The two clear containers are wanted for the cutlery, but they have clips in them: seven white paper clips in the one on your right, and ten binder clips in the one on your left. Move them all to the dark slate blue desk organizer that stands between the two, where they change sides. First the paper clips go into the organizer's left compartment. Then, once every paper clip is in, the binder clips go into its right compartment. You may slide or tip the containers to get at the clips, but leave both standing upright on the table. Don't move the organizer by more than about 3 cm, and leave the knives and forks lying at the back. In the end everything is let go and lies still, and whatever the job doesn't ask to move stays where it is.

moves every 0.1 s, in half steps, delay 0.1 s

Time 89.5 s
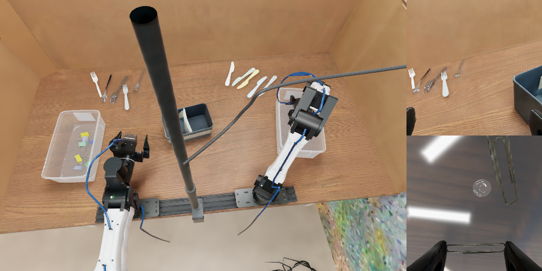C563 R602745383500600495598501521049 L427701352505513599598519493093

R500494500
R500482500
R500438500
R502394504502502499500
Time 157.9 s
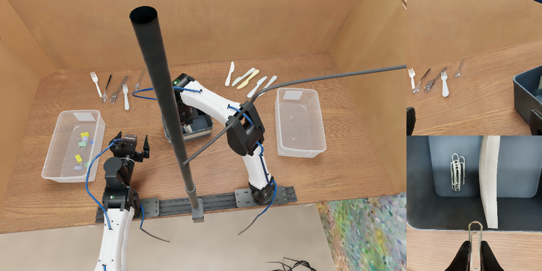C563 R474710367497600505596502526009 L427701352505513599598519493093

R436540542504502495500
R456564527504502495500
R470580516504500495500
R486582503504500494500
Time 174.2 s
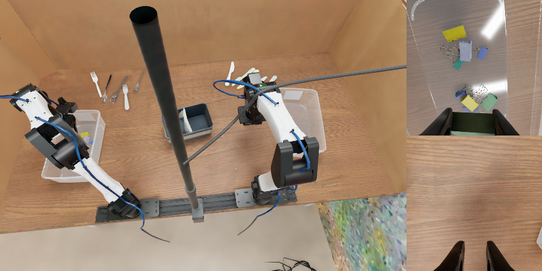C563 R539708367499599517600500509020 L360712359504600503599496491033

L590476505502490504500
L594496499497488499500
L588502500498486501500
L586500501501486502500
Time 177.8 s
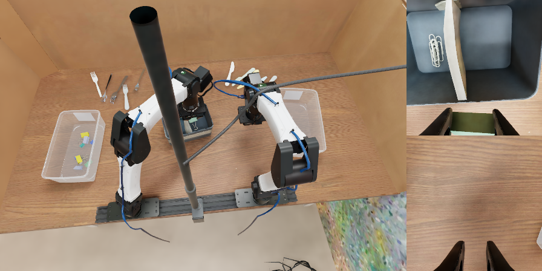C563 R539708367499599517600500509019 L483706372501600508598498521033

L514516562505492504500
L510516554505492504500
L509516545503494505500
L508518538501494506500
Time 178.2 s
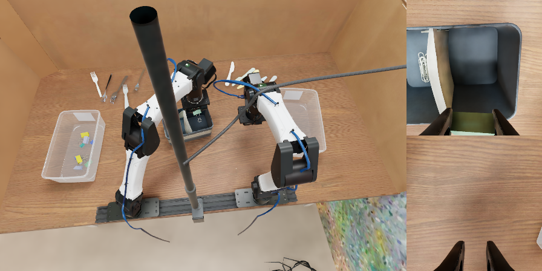C563 R539708367499599517600500509019 L486706381502599510597496523033

L506520533500494504500
L504522529502494504500
L503520528502496504500
L505520527500496504500
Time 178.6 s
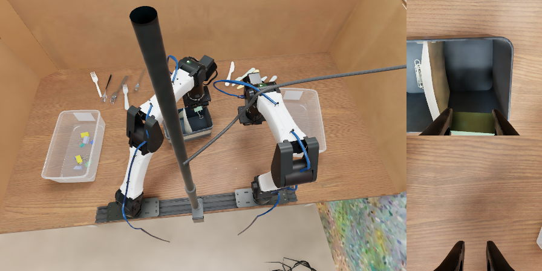C563 R539708367499599517600500509019 L487706384502599511597496524033

L506522529502496504500
L505524522500496504500
L501522515500496504500
L503520514500496504500
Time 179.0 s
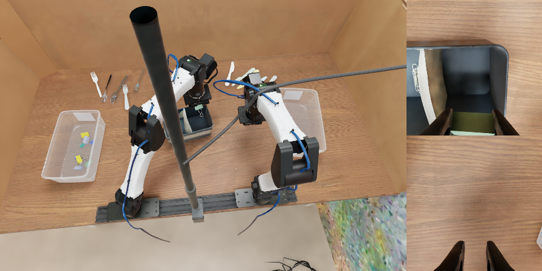C563 R539708367499599517600500509019 L488707386502599511597495525033

L501520511500496504500
L502520513500498504500
L501520511498498505500
L501518511
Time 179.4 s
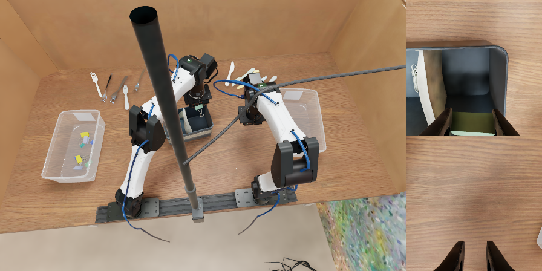C563 R539708367499599517600500509019 L488707387502599511597495525033

L498512505
L496504502
hold
hold
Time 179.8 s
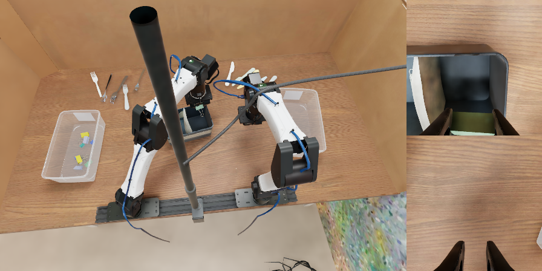C563 R539708367499599517600500509019 L488709388500599511597497525033

hold
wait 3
L503528501504498494500
L501558502504496487500
L495578489501494484500
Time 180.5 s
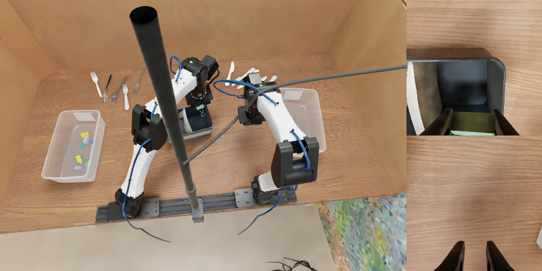C563 R539708367499599517600500509019 L489713390502599514596495526033

L493560481499496485500
L498536483500498487500
L503520485501500488500
L504514487502500490500
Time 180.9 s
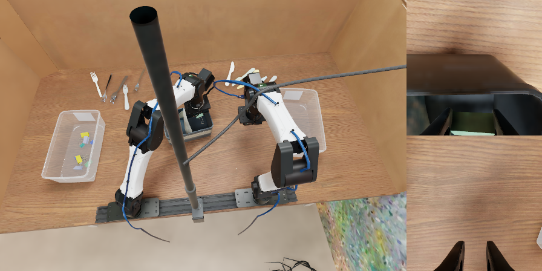C563 R539708367499599517600500509019 L488728390505599513595492529033

L503508487503500492500
L502502490503500492500
L503492492503502492500
L503488492503502492500
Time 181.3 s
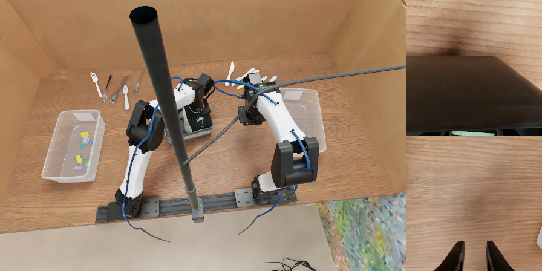C563 R539708367499599517600500509019 L488734389506599513595490529033

L503490492503502492500
L503494492501502493500
L503494492501502493500
L503498492502502495500
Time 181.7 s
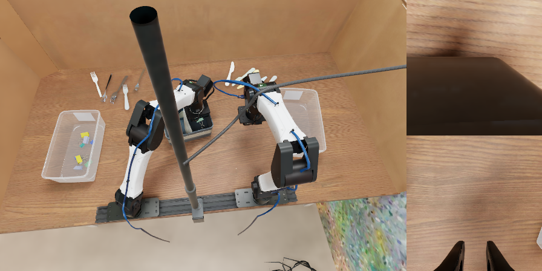C563 R539708367499599517600500509019 L488736389507599513595490529033

L503498489
L503494489
L504492491
L504492491
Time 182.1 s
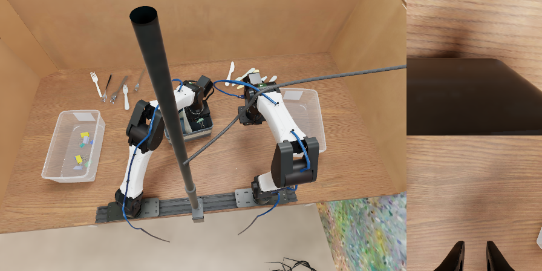C563 R539708367499599517600500509019 L488736389507599513595489529033

L504492491
L503490492
L503488492
L504484495502502495500
L506484499
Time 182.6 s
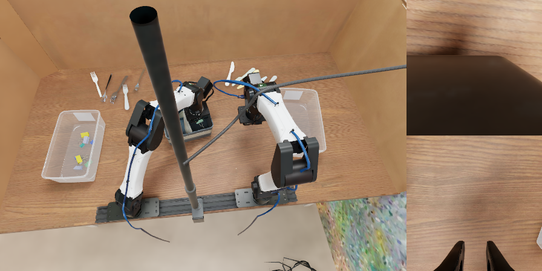C563 R539708367499599517600500509019 L488737388508599513595489529033

L504490500
hold
hold
hold
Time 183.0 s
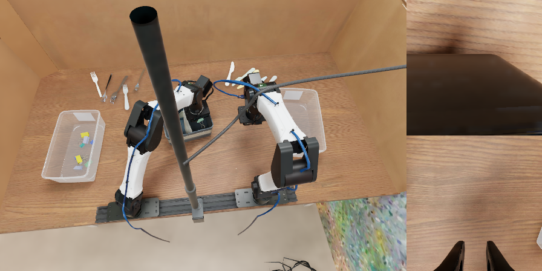C563 R539708367499599517600500509019 L488735388509599514595487529033

hold
hold
L500502500500500500514
L500500500500500500508
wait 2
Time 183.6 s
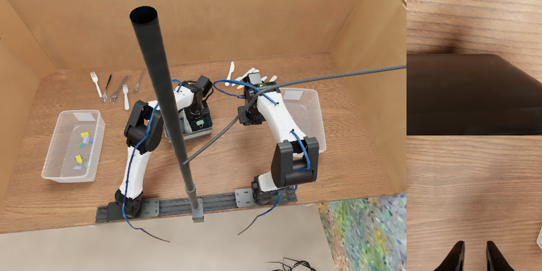C563 R539708367499599517600500509019 L488735388509599514595487529044

hold
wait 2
L500456500
L499412498
L505384509
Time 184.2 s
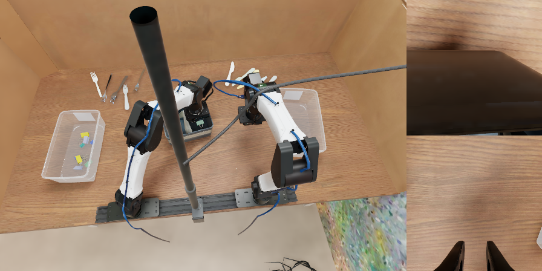C563 R539708367499599517600500509019 L487734386507599510595490529041

L515372524514500493500
L496390518512496494500
L476410510507494496500
L450434503504486500500
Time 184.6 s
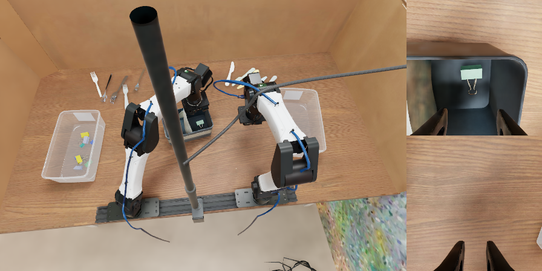C563 R539708367499599517600500509019 L487717386508599512595488529041

L431448506506478499500
L417466500507472501500
L407484489502470504500
L408498491501468506500
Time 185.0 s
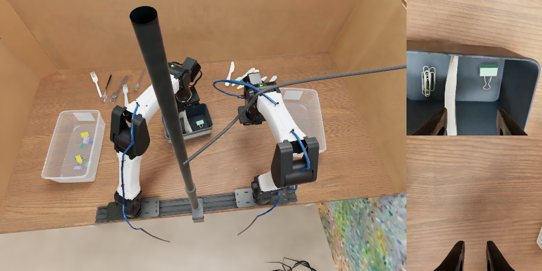C563 R539708367499599517600500509019 L476709385508599514592487537041

L407504494501468506500
L406504492501466506500
L406500492502468508500
L406498492504468507500
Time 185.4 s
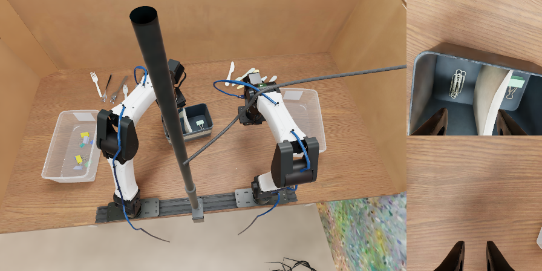C563 R539708367499599517600500509019 L462710383504599514586489550041

L406500492504468507500
L405502490501468506500
L405502490499468507500
L407502489499468507500
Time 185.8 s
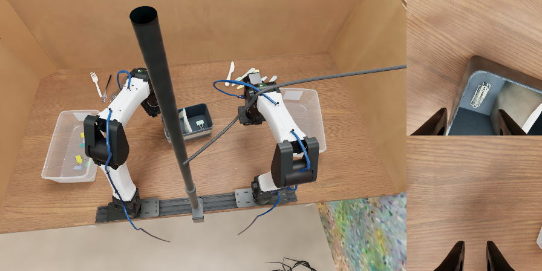C563 R539708367499599517600500509019 L447709381500599515577490563041

L409502489502468508500
L407502489502468508500
L404502489499468507500
L404502489499468507500
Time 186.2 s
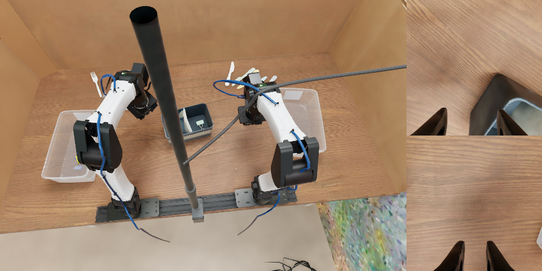C563 R539708367499599517600500509019 L433709379496599515567491574041

L406504488497470508504
L407504485497470508500
L407504485497470508500
L408504482497470508500
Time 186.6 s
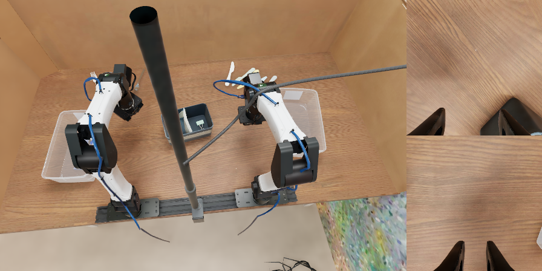C563 R539708367499599517600500509019 L419709377493599513555493583045

L407504480496470506500
L407502480496472506500
L405504481496472506500
L408504482495472507500
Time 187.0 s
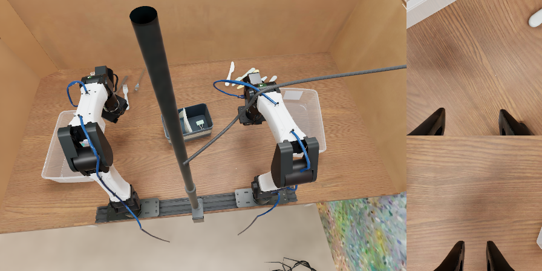C563 R539708367499599517600500509019 L404709374489599512541494591045

L409504484495474507500
L406504488495474507500
L403504491494474505500
L404508493491474505500
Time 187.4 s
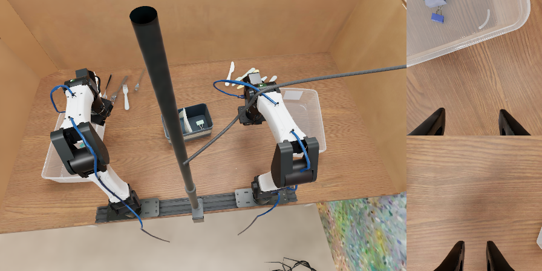C563 R539708367499599517600500509019 L390709371486599510526494596045

L403514491489474505500
L403516491491474505500
L402516489491474505500
L406526488491474505500
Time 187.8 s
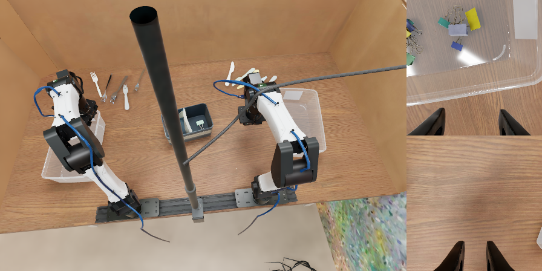C563 R539708367499599517600500509019 L376709369484599506512496599045

L410536490491474505500
L424558492490478503500
L436572497493480504500
L459560499493486504500
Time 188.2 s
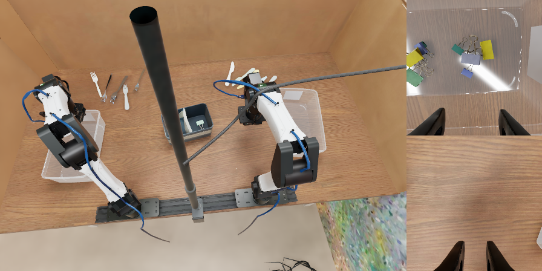C563 R539708367499599517600500509019 L364713368482598503501497600045

L478566491491490500500
L489574488490492498500
L491580487489494497500
L494576483487494496500
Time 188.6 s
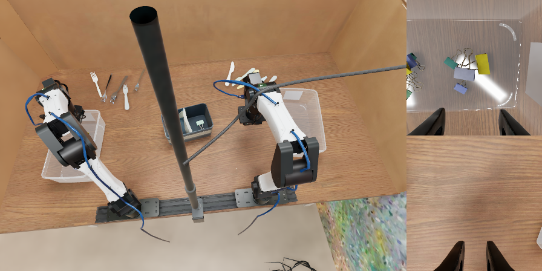C563 R539708367499599517600500509019 L361719369480598505499495600045

L493568486487494497500
L493560486490494498500
L493556486490494498500
L494548485489494497500
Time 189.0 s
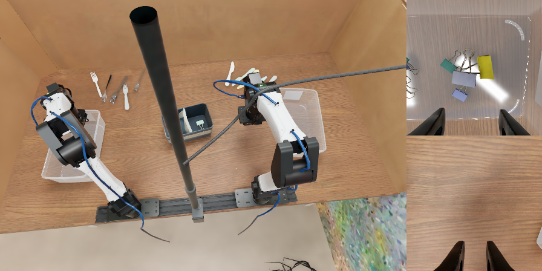C563 R539708367499599517600500509019 L361725369480598504499496600045

L493548486489494497500
L493550486490494498500
L493554486490494498500
L494550485487494497500
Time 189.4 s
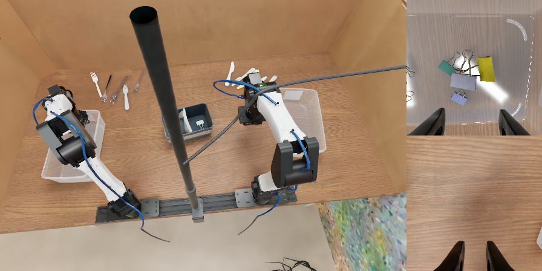C563 R539708367499599517600500509019 L360727369480598504499495600045

L494542485487494497500
L494536485489494497500
L494534488490494498500
L494534488490494498500
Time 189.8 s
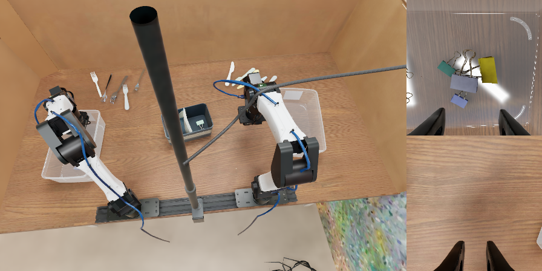C563 R539708367499599517600500509019 L361729369481598503499496600045

L494534488490494498500
L495526489493494499500
L494514492496496500500
L495504496
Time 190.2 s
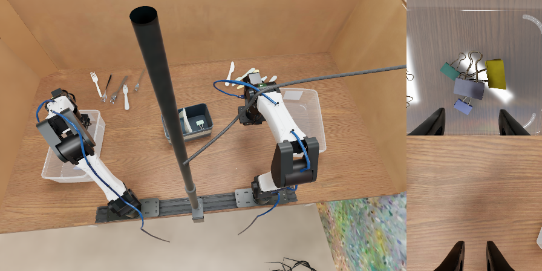C563 R539708367499599517600500509019 L360733367482598499497500600045

hold
hold
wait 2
L499530498500508500500
L495558496500518500500
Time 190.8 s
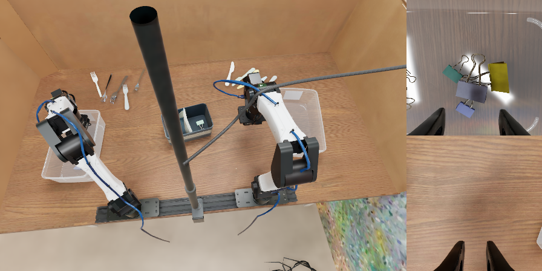C563 R539708367499599517600500509019 L359734367481598499496500600045

L502556486496516497500
L508542485493514495500
L506524495498510496500
L504514503501508497500
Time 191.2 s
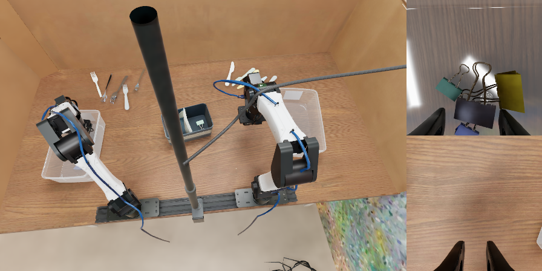C563 R539708367499599517600500509019 L359742366481598500500500600045

L506510499499508498500
L506506499499506498500
L506504499498506496500
L508504498498506496495
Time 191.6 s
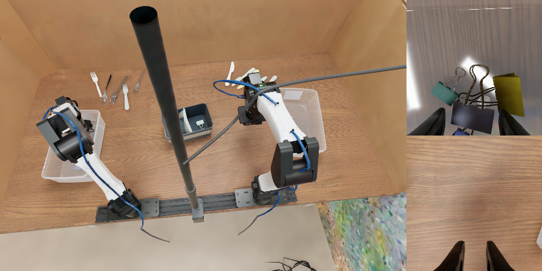C563 R539708367499599517600500509019 L358742366480598500501500600045

L506504499498506496495
L506504499498506496492
L506504499499504498492
L506504499501502497492
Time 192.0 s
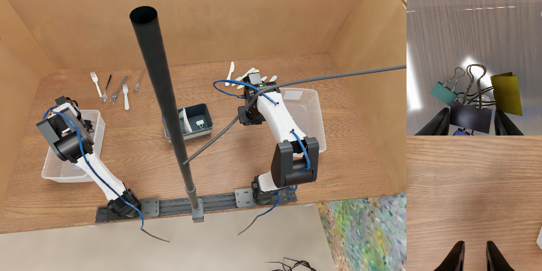C563 R539708367499599517600500509019 L358743366480598500503500600036

L505504497501500497492
L506504499501500497492
L504502498501500497495
L504502498499500498495
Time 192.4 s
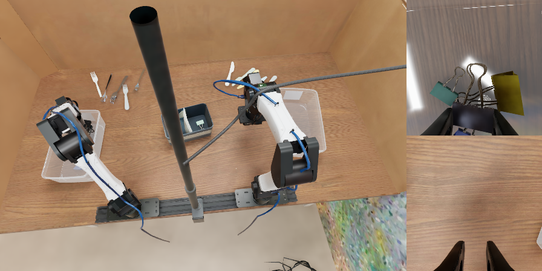C563 R539708367499599517600500509019 L359743366480598500504501600032

L504490498499500498506
L504478498
L501434502
L496390506
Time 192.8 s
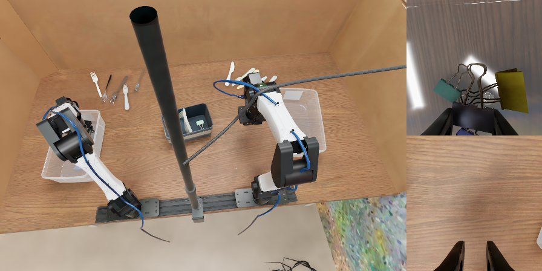C563 R539708367499599517600500509019 L360743364483599497504503600032

L483346524512500510500
L466360540521500519500
L466348540523500519500
L477384525516500514500
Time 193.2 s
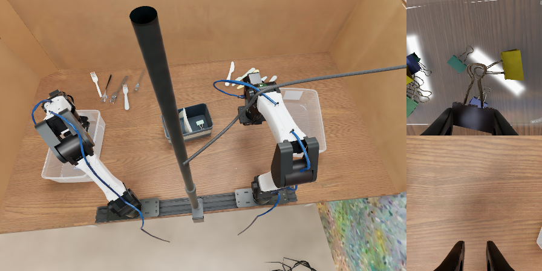C563 R539708367499599517600500509019 L362730363487599494504506600032

L479406524514500513500
L480426522514500513500
L481438519514500513500
L482444518514498513500
